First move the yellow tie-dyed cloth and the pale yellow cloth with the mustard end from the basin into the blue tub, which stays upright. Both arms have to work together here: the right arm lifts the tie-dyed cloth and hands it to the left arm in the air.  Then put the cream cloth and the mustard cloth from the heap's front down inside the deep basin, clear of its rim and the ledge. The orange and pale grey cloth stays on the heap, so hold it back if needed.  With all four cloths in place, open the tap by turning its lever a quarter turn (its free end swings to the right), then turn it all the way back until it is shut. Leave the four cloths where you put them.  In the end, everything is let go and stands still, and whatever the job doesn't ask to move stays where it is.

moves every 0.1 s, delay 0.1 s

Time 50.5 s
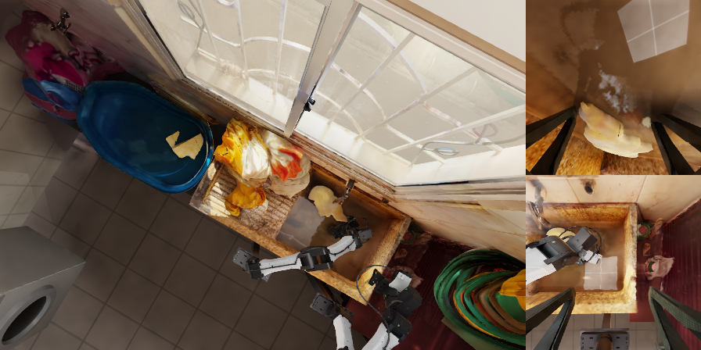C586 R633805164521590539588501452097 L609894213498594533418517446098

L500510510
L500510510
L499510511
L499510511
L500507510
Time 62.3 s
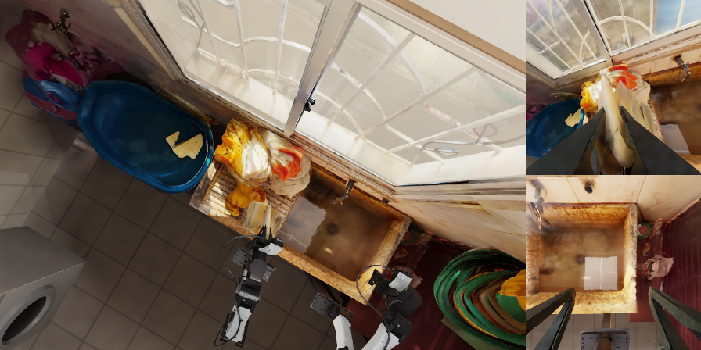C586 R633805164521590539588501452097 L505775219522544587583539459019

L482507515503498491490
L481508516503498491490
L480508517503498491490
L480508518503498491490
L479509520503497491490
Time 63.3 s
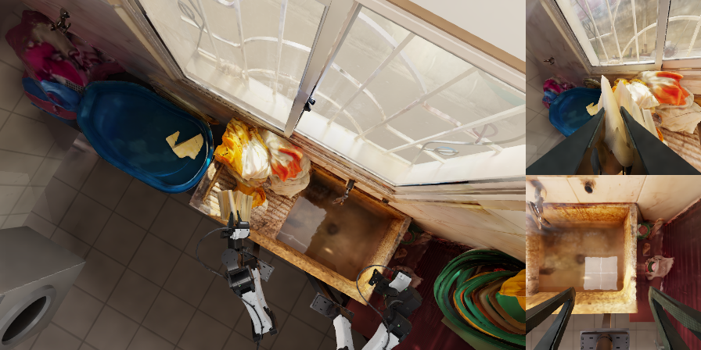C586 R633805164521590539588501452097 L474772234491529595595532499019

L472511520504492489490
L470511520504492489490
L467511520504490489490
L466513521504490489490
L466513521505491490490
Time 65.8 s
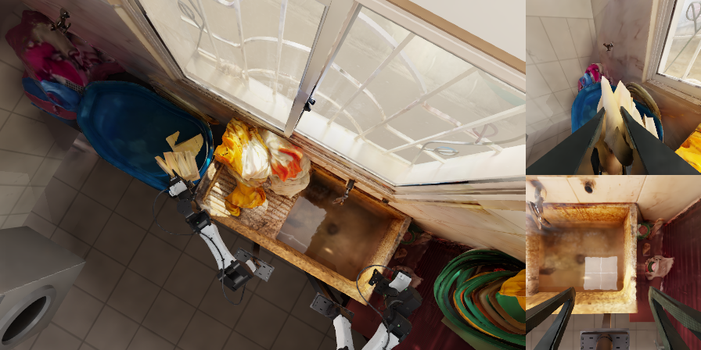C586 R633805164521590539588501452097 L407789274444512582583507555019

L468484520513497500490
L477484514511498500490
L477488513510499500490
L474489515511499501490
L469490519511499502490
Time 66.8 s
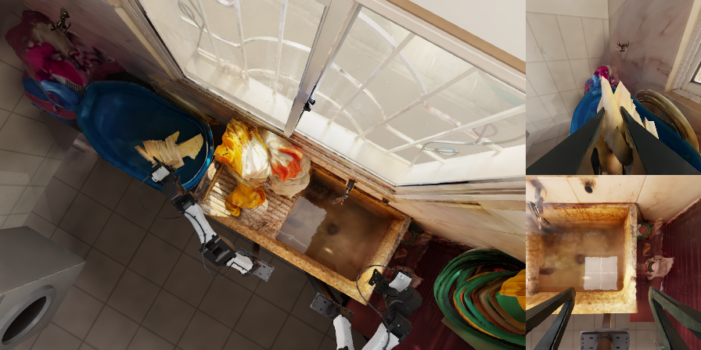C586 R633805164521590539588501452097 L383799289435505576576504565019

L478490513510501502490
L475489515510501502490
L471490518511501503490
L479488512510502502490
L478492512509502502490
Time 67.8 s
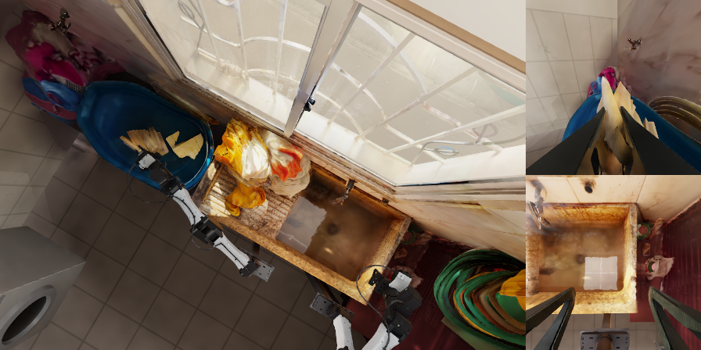C586 R633805164521590539588501452097 L361814303430499571571502570019

L487503507506502500490
L491511504505503499490
L495516501504503498490
L497518500504504497490
L499504500505504498490
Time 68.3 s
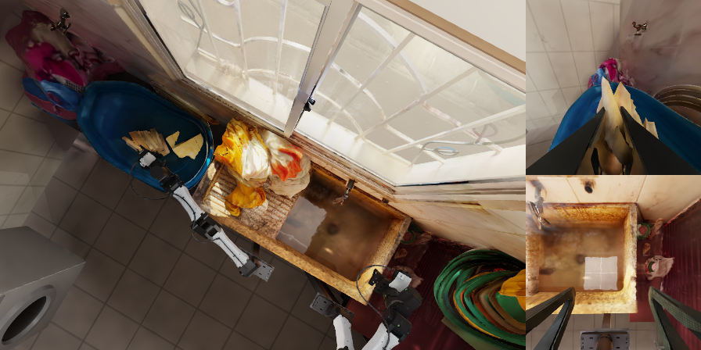C586 R633805164521590539588501452097 L357829305429504570570502571018

L499506500505504498490
L500510501504504497490
L500519501503504496490
L500515501503504496490
L501519501501503495490
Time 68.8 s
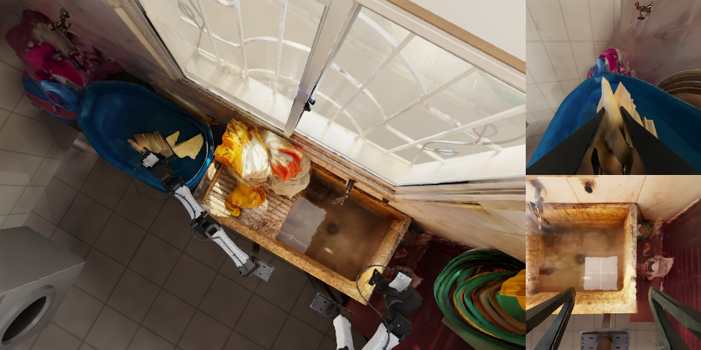C586 R633805164521590539588501452097 L357841305429510570570502571018

L502518501500503493490
L503518502499503493490
L504512503501503494490
L505509504502504494490
L506506506502504494490
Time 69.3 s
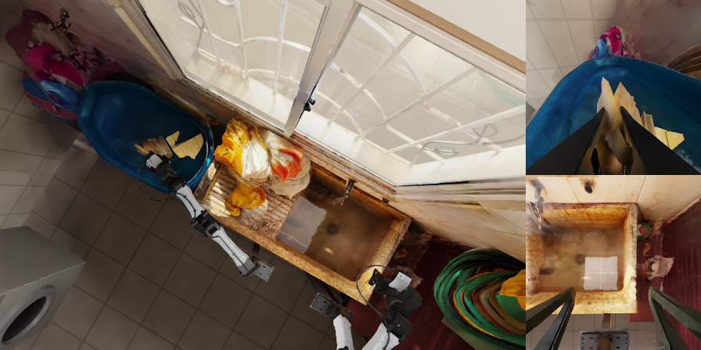C586 R633805164521590539588501452097 L357856303428523566568503573018

L507503507502505494490
L507502508503505495490
L507500508504505495490
L506497509505505496490
L506496509505505496490
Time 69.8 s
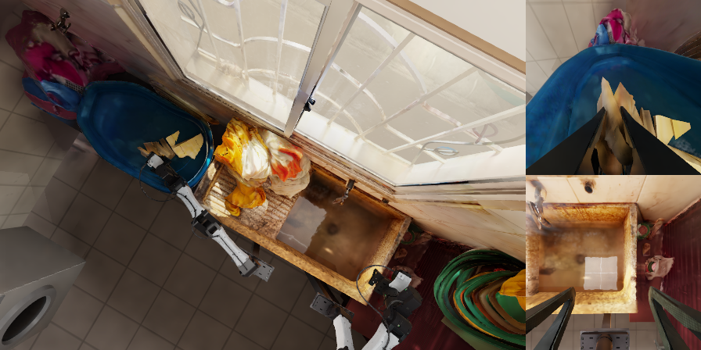C586 R633805164521590539588501452097 L357863301429531563567505574018

L506492510506505497490
L506492509506505496490
L506493509506505496490
L506494509506505496490
L506493510506505496490
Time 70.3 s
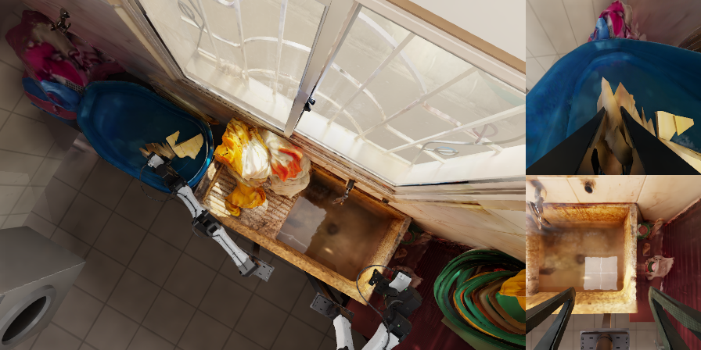C586 R633805164521590539588501452097 L357866301429534562567505574018

L506493509506505496490
L506492509507505497490
L506492509507505497490
L506492509507505497490
L506492509507505497490
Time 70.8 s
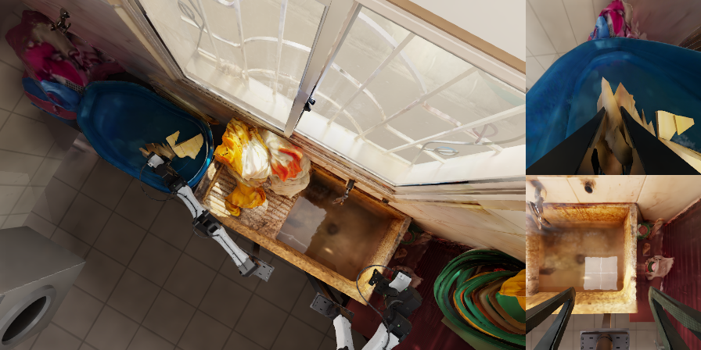C586 R633805164521590539588501452097 L357866301429534562567504574018

L506492509506505497490
L506493508505505498490
L506492508504505499490
L506493508503504499490
L507497507502503498490
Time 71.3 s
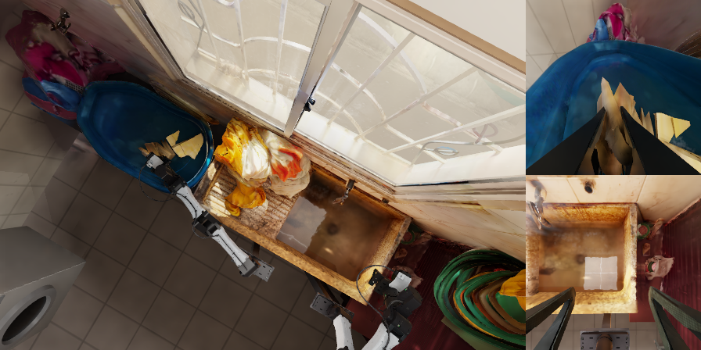C586 R633805164521590539588501452097 L357865301431533564568501573018

L506497506501502499490
L505497505
L505497505
L505497505
L505497505
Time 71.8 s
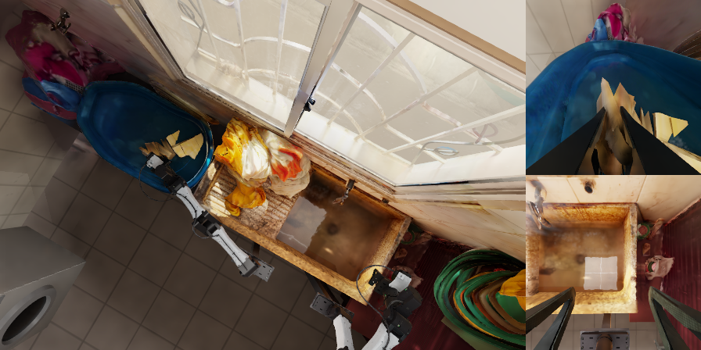C586 R633805164521590539588501452097 L357865301431533565569500573018

L505497505
L504496504
L504496504
L504497504
L503497503
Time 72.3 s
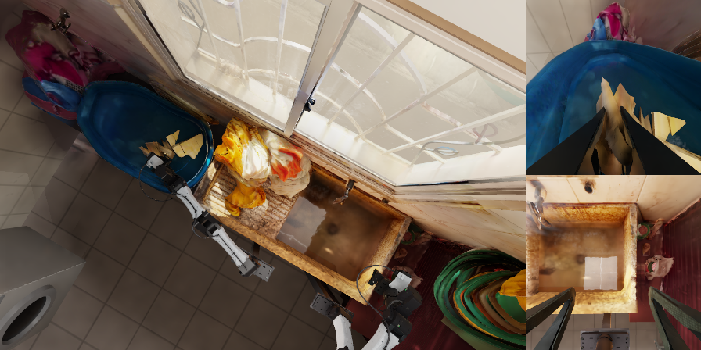C586 R633805164521590539588501452097 L357865302432533566569498572018

L502497502
L502497502
L502497502
L501497502
L501497501
L501496501
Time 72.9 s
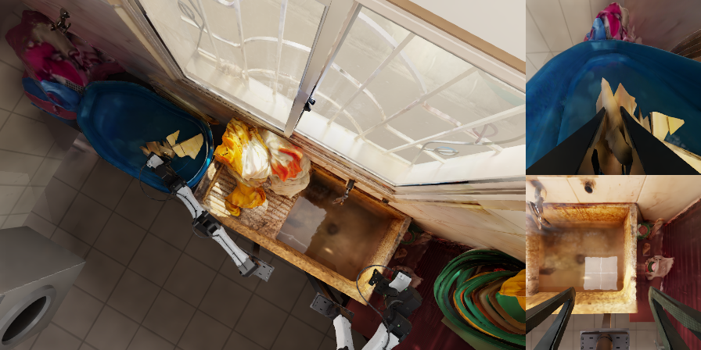C586 R633805164521590539588501452097 L358865302432533566569498572018

L501497501
L500498501
L500498501
L500498500
L500497500
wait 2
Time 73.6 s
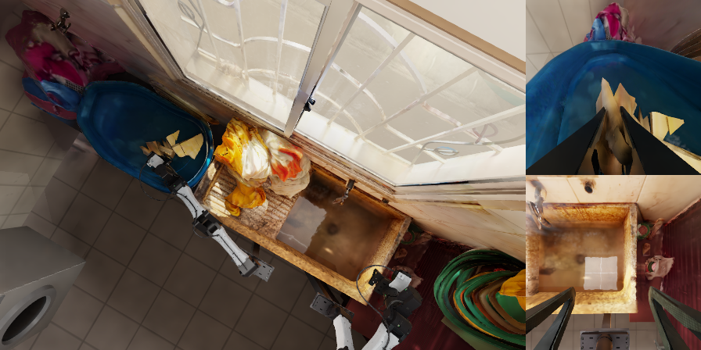C586 R633805164521590539588501452097 L358865302432533566569499572018

hold
hold
hold
R499501500500499499500 L499499500501500500540
R498502501500497499500 L499500500501500500540
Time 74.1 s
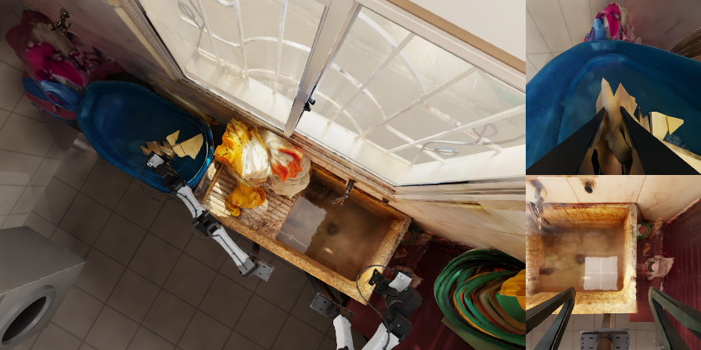C586 R633805164521590539588501452097 L358864303432532566570499572024

R494505505501492496500 L498503498499500499540
R490508508502487493500 L491521487495497499530
R484512509502482491500 L487536475492494497522
R480513510501478489500 L491538471492494497507
R479514510501476488500 L497518467493494498500
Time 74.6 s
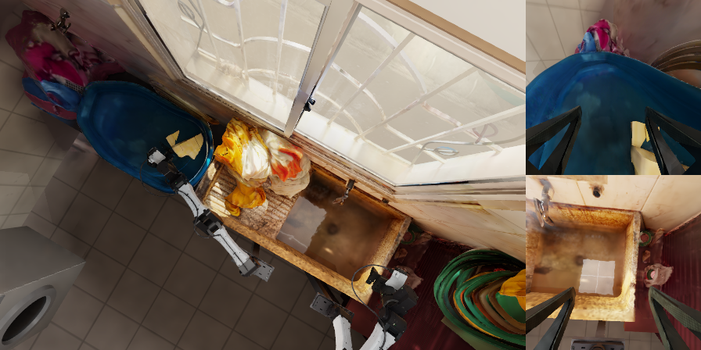C586 R632807167523586545592496462097 L364857308437527572574495567085

R480514511501476488500 L501493464495494499500
R482513509500478489500 L497471469496494501500
R482512509500479490500 L493463475497494501500
R484511508500481491500 L491470478496494501500
R484511508501482492500 L491482478494495499500
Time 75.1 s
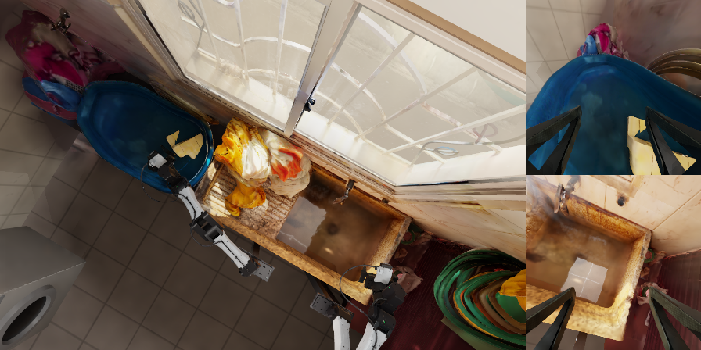C586 R626812171522582553597482487097 L368844303436527572574495567085

R484511508501482492500 L492488479493495498500
R483511508501482492500 L491486480493495498500
R486508505500486495500 L489494482494495499500
R485508505500485494500 L497492479494497500500
R484509508501483493500 L504491475493499500500
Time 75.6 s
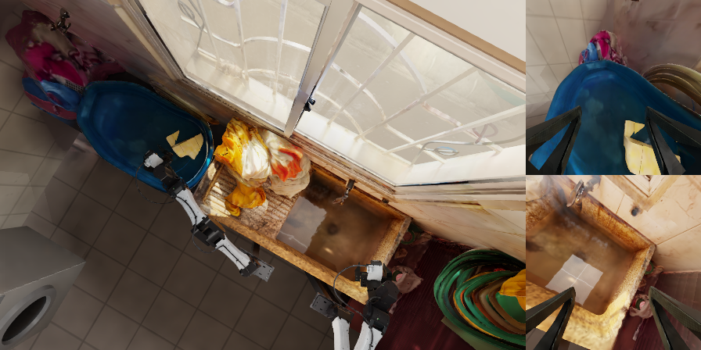C586 R622815174520579558596472504097 L370831301437529572574495567085

R483510508501483493500 L508492473492500499500
R483511508501483493500 L515494472492502500500
R483511508501483493500 L521503470490504499500
R482511507501482493500 L525510470489506499500
R485509505500486495500 L517514477490505499500
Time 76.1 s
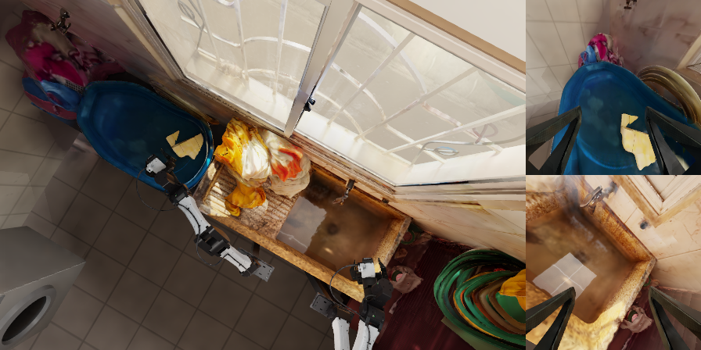C586 R618818178517575563591463520097 L379820293440532574577498564085

R485508505501486494500 L518514478490505499506
R485508507502485494500 L523515475489506498506
R483510507501483493500 L528515472488507498500
R485509504500486495500 L519512477491505499500
R484509505500486495500 L519510478491506500500
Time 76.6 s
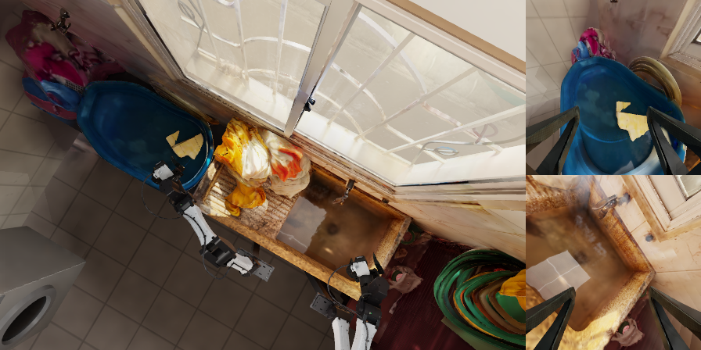C586 R615820180513573567583455533097 L390815285448538577583500556090

R484510506501485494500 L524515476489506499500
R483511507501483493500 L530516473488508498500
R485511504500486495500 L522514480490506499500
R484511505500486495500 L523512481491507500506
R483512507500485495500 L527515479490507499506
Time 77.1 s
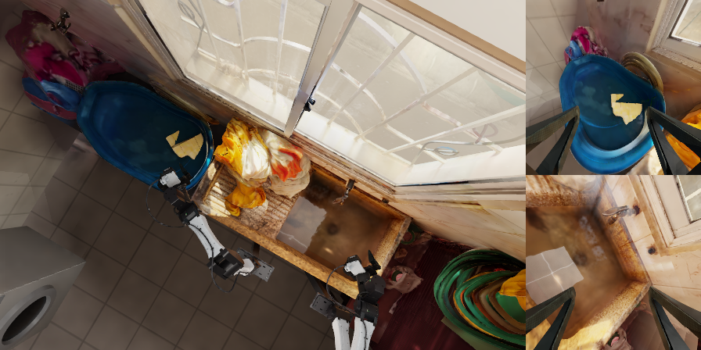C586 R612822183509570570573447543097 L401809277455542579588503548091

R482514508500483494500 L533516476488508498500
R485514506499486495500 L524514483491507499500
R483516509501486496500 L524513484491507500500
R481517513502485495500 L528518481489507499500
R478520515502484495500 L534519479488509498500
